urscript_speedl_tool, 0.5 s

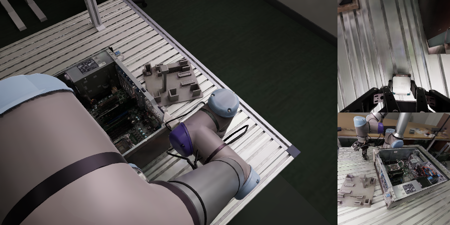R 139 800 310, 0 100 0, -44 0 90, 43. Camera 824, 1 87 49, 100 -1 0

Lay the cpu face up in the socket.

speedl(in_tool([0.000, 0.000, -0.003, 0.00, 0.00, 0.00]), a=5)
rq_move(161)
